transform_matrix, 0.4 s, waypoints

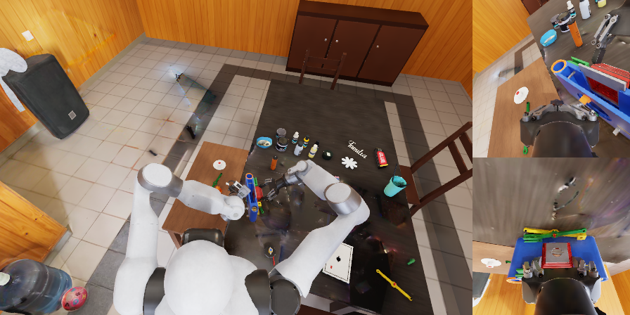R 512 -203 83, -8 72 -69, -99 -10 0, 68. L 556 -93 88, 76 -10 -65, -49 -75 -45, 0. Camera -119 -62 1162, 63 -1 -77, 1 -100 2
right matrix: 0.067 -0.995 -0.075 0.512 -0.689 -0.101 0.718 -0.203 -0.722 0.004 -0.692 0.083; gripper: 0.068
left matrix: 0.438 -0.485 0.757 0.556 -0.657 -0.747 -0.099 -0.093 0.614 -0.454 -0.646 0.088; gripper: 0.000

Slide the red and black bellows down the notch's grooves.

right matrix: 0.077 -0.994 -0.073 0.512 -0.700 -0.106 0.706 -0.204 -0.710 -0.003 -0.704 0.074; gripper: 0.026
